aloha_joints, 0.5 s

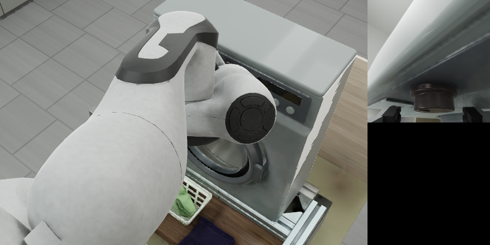R joints 33 -49 -42 -170 47 165 10, 394 4 427, 60 57 -55, 0 -70 -72, 62. Camera -131 -328 1041, 50 40 -77, 62 -78 0
[0.584, -0.850, -0.741, -2.963, 0.821, 2.875, 0.171, 0.80]

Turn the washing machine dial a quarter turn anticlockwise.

[0.610, -0.807, -0.751, -2.926, 0.860, 2.883, 0.134, 0.82]
